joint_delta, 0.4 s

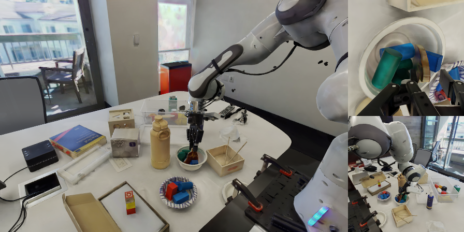R joints -47 55 37 -109 -17 127 -68, 492 -11 101, -36 38 -85, -82 30 48, 38. Camera 30 523 648, 66 -58 -47, -65 -76 2

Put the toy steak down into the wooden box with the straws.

R513514484489490542504500
